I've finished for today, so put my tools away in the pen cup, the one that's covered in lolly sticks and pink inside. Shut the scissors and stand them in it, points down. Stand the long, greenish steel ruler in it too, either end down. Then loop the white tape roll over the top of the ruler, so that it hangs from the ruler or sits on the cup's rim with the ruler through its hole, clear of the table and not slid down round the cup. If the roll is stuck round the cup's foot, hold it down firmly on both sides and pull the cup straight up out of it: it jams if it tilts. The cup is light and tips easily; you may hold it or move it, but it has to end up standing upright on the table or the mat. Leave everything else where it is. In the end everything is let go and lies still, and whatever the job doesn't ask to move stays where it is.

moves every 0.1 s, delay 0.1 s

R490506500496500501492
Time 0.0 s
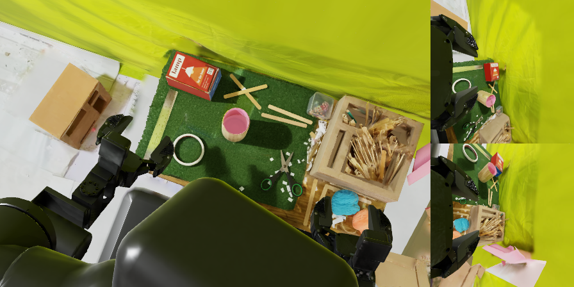C582 R571751261516558580598501480082e547663141 L466753301538559571588501452082e408664194

R479511500492499501492
R465517504489499502493e510510509
R458522505486499503500e512516516
R455529507487497503500
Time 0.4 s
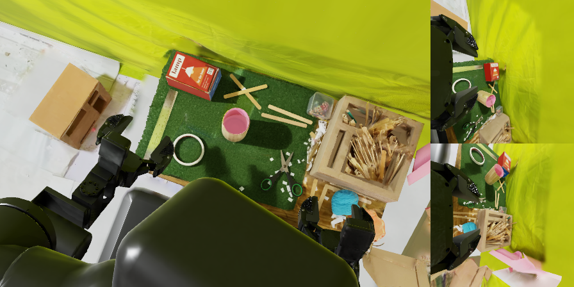C582 R562758260515570570598500479075e548665144 L466753301538559571588501452082e408664194

R459532509489498502500
R467541506491499502500
R472545507494499502500e507521530
R481546505496499500500e514519530
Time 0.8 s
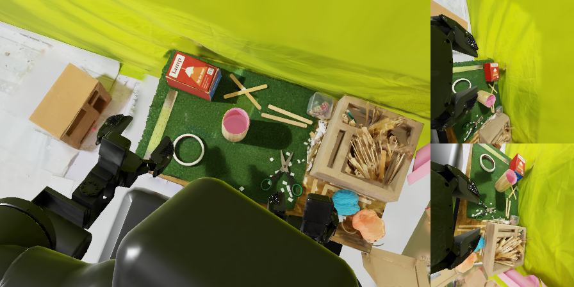C582 R547772262511580560598501481074e546673154 L466753301538559571588501452082e408664194

R486545505497498499500
R489535503
R492526502
R497513502e510505511
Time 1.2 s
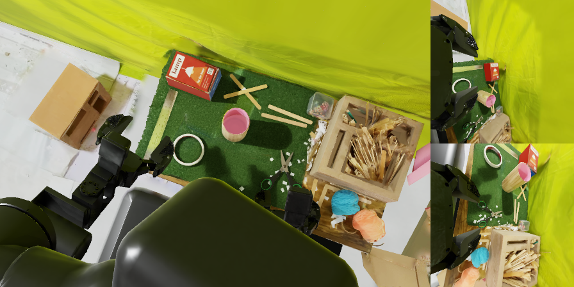C582 R542788264511581557598500482074e548679163 L466753301538559571588501452082e408664194

R498504501e512502505
hold
R498499501
hold
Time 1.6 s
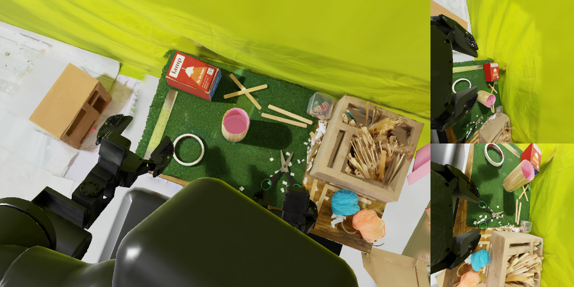C582 R541790264510582557598500482074e551680166 L466753301538559571588501452082e408664194

hold
R502506511500500501487
R503512519499500501487
R503510518500501500489
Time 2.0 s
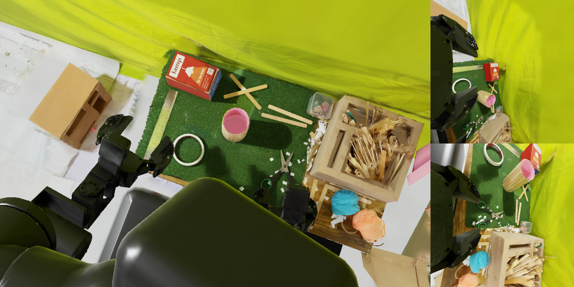C582 R541791267510582557598500483070e551681168 L466753301538559571588501452082e408664194

R503509514500501500494e511506519
R503510511e515505519
R504508512
R500507509
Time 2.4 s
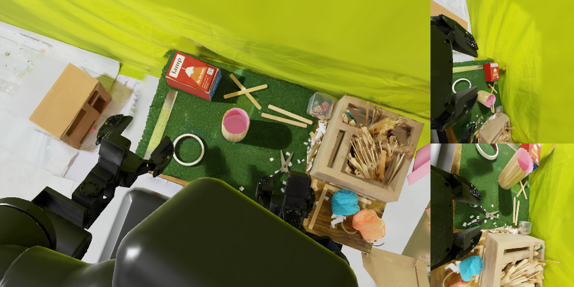C582 R543795273510582556598500481061e554684175 L466753301538559571588501452082e408664194

R500506506
R500506505e509502511
R500506504e511502511
R501507503
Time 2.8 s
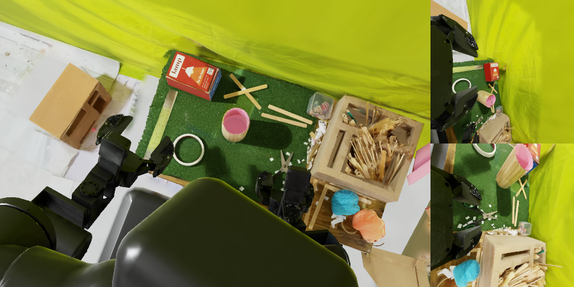C582 R543797275510582556598501481061e555685180 L466753301538559571588501452082e408664194

R499507502
R499506501
R499503501
Re506500504
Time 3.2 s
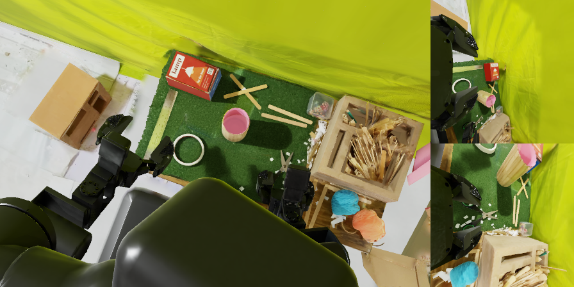C582 R543799276510582556598500482061e556685182 L466753301538559571588501452082e408664194

Re506500503
hold
hold
R500500499499500500460
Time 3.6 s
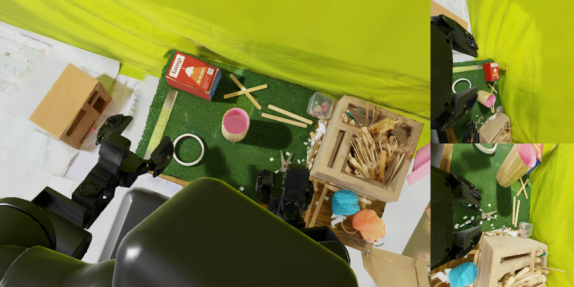C582 R543799276510582557598500482061e557685183 L466753301538559571588501452082e408664194

R500500499500500500460
R500499500500500500460
R500502498499500500474
R500501498500500500486
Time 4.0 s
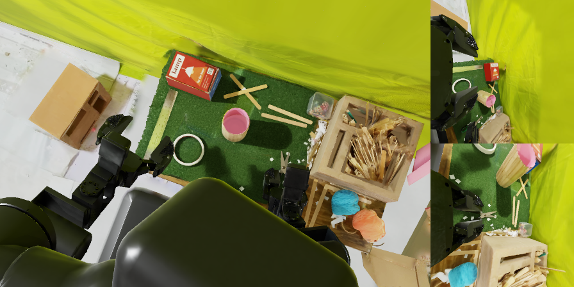C582 R543799276510582557598500482022e558685183 L466753301538559571588501452082e408664194

R499501498500500500493
R499501498
R499501498
R499501498
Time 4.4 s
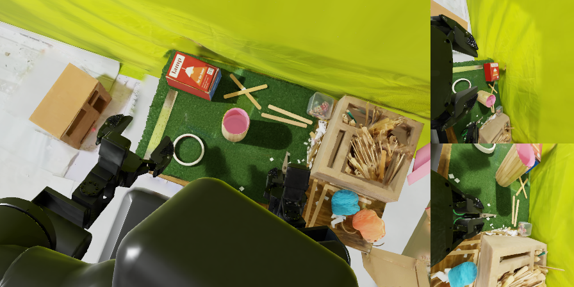C582 R543799277510582557598500482013e558685183 L466753301538559571588501452082e408664194

R499501498
R499500498
R499499498
R499498498
R499498500
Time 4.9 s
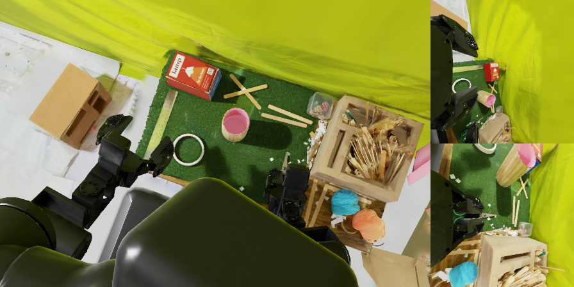C582 R543799276510582556598500482012e558685183 L466753301538559571588501452082e408664194

R500498501e508499502
R500498502e508500503
R500498503
R500498503
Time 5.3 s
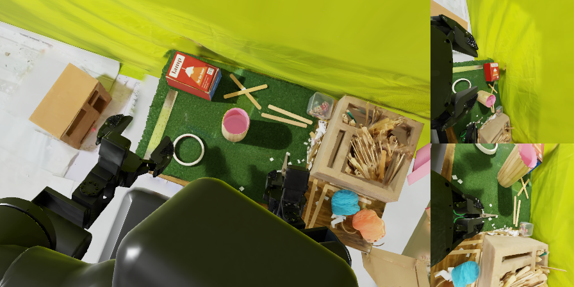C582 R543799275510582556598500482012e560685183 L466753301538559571588501452082e408664194

R501498502
R501499501
hold
hold
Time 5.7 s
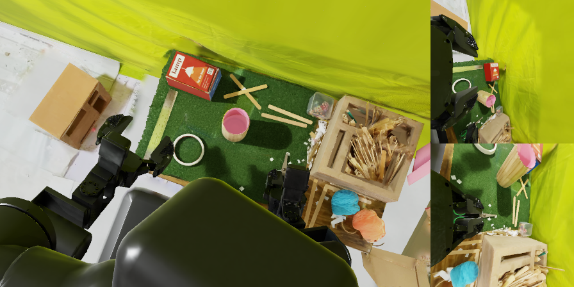C582 R543799276510582556598500482012e560685183 L466753301538559571588501452082e408664194

hold
hold
R500499498500500500540
R499498495500500500540
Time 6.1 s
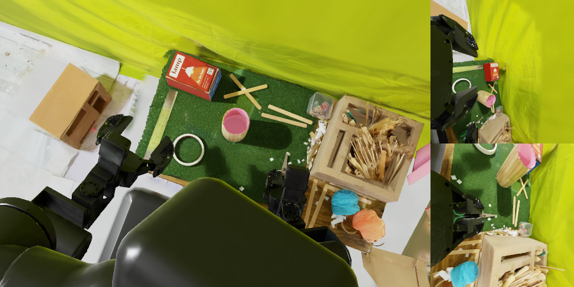C582 R543799276510582556598500482016e560685183 L466753301538559571588501452082e408664194

R497499486500500500540
R495501480499500500533
R496502484499500500522
R496501488500500500513e506498496
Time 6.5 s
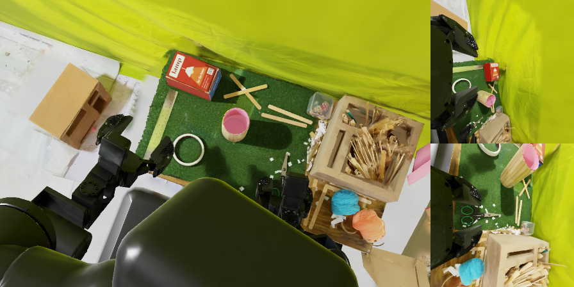C582 R542798271511582556598500481062e561684180 L466753301538559571588501452082e408664194

R497500489500500500505e507498496
R497501489
R497500492
R497501492
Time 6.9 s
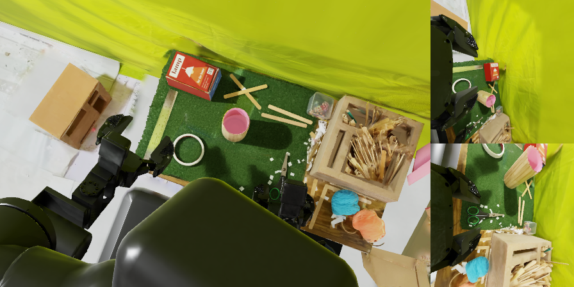C582 R542798267511582556598500481071e562683178 L466753301538559571588501452082e408664194

R498503493
R498504494
R498507493
R497505494
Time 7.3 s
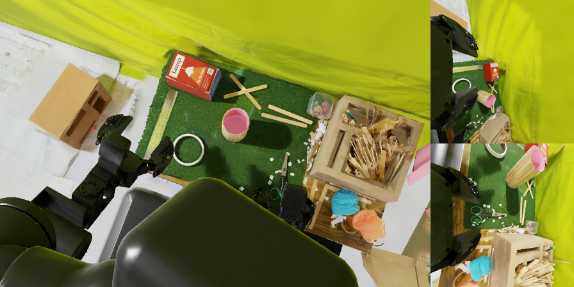C582 R542799265511582556598500481071e562683177 L466753301538559571588501452082e408664194

R498503496
R498501498e504500502
R498501499e504500502
hold
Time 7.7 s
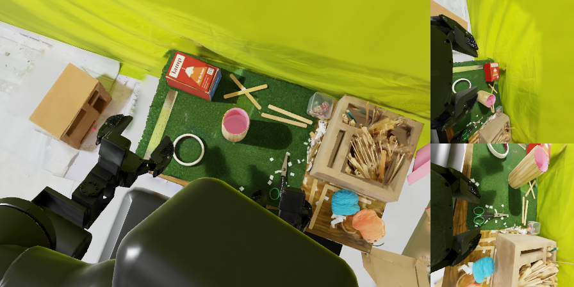C582 R541800264511582556598500481071e562683177 L466753301538559571588501452082e408664194

hold
R500501499500500500473
R500501499500500500473
R499500499500500500478
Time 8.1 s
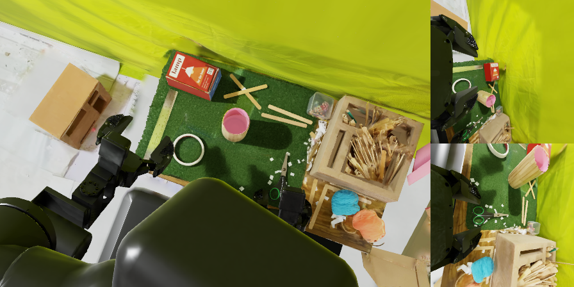C582 R541800264511582556598500481062e562683178 L466753301538559571588501452082e408664194

R499500499500500500487
R500500500500500500487
R500500500500500500487
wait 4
R500492500
R500483501500501501490
R496468505503508507490
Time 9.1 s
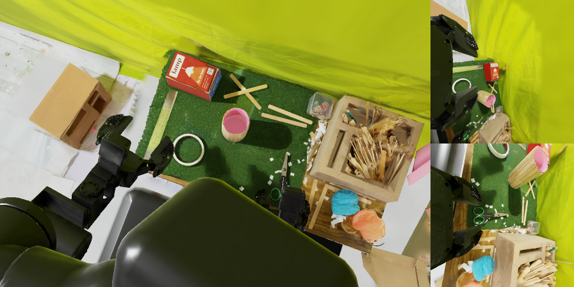C582 R541799264511582556598500481058e563683176 L466753301538559571588501452082e408664194

R495458508505515512490
R494457511506520516490
R495460513507522519490
R495462512507523520490
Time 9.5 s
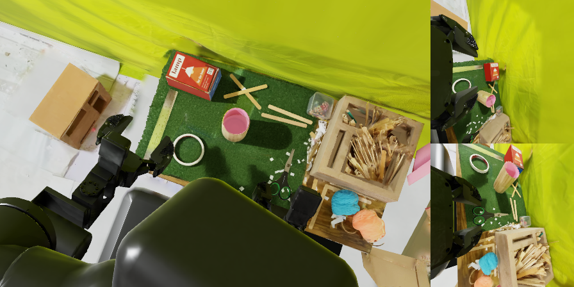C582 R538784267508581558590519461058e563680168 L466753301538559571588501452082e408664194

R495463512507524520490
R494464512506524520490
R494465512506523520490
R495468514506522520490
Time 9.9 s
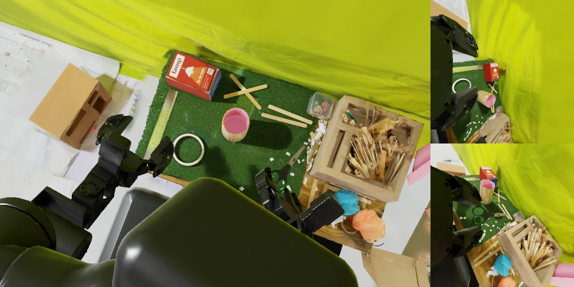C582 R535770271505578563562547438058e557677160 L466753301538559571588501452082e408664194

R494471514506522521490
R494474515505522521490e485499497
R493477515505522522490e488500500
R490478517505521522490
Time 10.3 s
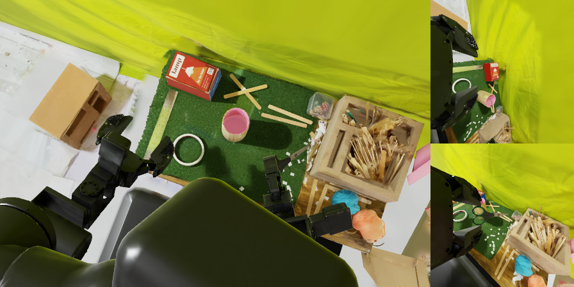C582 R532759277502574567522565428058e548676157 L466753301538559571588501452082e408664194

R488479518504521522490
R491482518504521522490e483502506
R492484518504521523490e488503507
R489485519504519523490
